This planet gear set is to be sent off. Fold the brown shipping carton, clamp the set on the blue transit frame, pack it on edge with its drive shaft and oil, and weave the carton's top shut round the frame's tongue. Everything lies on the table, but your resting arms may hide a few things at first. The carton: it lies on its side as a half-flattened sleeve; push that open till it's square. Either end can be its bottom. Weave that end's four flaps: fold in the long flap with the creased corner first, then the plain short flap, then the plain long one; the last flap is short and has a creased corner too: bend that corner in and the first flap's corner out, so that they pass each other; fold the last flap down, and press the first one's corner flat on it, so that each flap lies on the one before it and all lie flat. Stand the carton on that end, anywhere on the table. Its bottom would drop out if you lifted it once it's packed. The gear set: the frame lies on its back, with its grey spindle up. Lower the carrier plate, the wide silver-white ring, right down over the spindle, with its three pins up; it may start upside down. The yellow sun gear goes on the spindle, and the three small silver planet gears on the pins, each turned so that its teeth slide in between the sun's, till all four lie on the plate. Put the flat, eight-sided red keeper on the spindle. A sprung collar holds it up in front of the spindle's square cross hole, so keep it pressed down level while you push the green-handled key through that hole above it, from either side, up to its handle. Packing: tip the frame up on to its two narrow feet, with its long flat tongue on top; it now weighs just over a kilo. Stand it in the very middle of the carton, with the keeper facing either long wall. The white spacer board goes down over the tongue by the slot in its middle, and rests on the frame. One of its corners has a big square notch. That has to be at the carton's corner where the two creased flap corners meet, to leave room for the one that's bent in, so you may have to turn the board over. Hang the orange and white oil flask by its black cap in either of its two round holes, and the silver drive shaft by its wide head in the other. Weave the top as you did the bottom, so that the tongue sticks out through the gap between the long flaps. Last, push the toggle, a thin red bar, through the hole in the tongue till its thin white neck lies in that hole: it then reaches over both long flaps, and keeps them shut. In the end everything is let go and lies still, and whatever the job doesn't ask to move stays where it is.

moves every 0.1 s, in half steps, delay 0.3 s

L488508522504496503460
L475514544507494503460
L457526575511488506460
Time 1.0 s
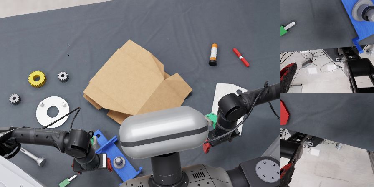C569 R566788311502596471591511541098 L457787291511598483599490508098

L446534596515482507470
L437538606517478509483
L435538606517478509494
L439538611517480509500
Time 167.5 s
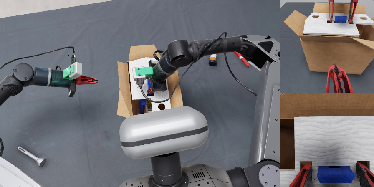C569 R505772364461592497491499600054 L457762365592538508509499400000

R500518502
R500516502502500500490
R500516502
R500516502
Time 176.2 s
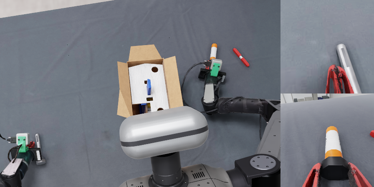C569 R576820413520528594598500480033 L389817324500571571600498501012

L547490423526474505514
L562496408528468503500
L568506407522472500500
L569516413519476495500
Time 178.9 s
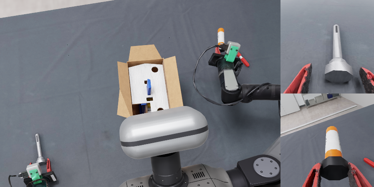C569 R575774406505534594597520487033 L398820306476541588596500526058

R472384462507488516490 L502502500498500500460
R465394461506486513490 L502502498498500500469
R445408457502482509490 L500500500500500500469
R431416455501480506490 L498502500500500500469
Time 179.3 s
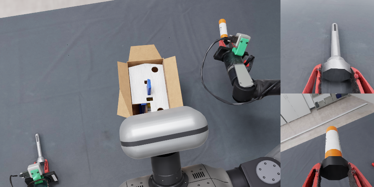C569 R570747398493532594595532496033 L399821306476541588597500526033

R421434457496478501490
R414444458493478497490
R413460465485482491490
R410472471480484488490
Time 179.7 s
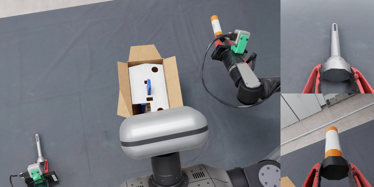C569 R558732389480534592593536507033 L399821306476541588597500526033

R407488477472488487490
R406496480468492486490
R405510484458498486490
R406520489450502487490
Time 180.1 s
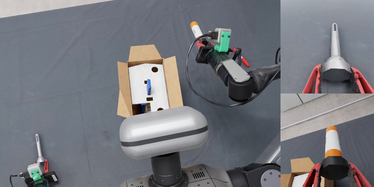C569 R544729383474549584594531511033 L399821306476541588597500526033

R413532496439512491490
R418540501432520493490
R431544508431528497490
R441550511431534501490
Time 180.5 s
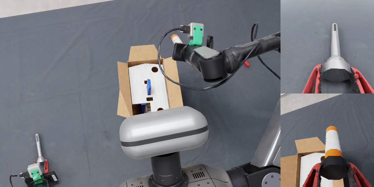C569 R528734380482577561597523500033 L399821306476541588597500526033

R457550514436536502490
R468548516444536504490
R479542514455530504490
R485538514463528503490
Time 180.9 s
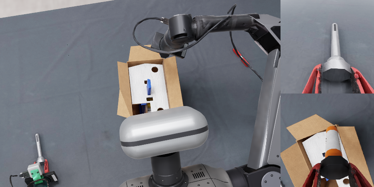C569 R515744382492599515593513466033 L399821306476541588597500526033

R488532510471522503490
R491528506477518502490
R495520503486512501490
R498512502492506501490
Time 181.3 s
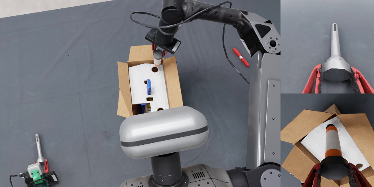C569 R512751385489599491585505447033 L399821306476541588597500526033

R500506500494504499490
R500504500
hold
hold
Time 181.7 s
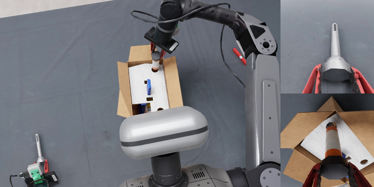C569 R510754386487598483581500441033 L399821306476541588597500526033

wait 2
R500506500
R498514502500500502490
R498518502
R500518500
R500516500
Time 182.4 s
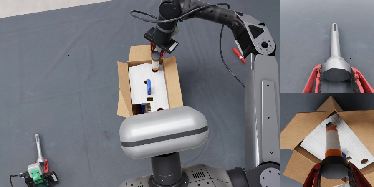C569 R510756385488597481581499441033 L399821306476541588597500526033

R502516502
R502514502
R502514502
R502510500
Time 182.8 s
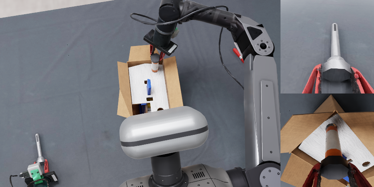C569 R510759385487597481581499441033 L399821306476541588597500526033

R502506500
hold
hold
hold
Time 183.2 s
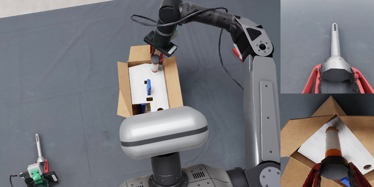C569 R510760385487597481580499441033 L399821306476541588597500526033

R500518500
R502534500
R502544500
R502544500
R500542500
R500542500
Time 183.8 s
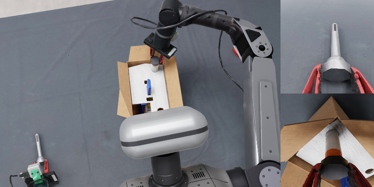C569 R510765385487597482580499441033 L399821306476541588597500526033

R500536500
R500530500
R500522502
R499520504
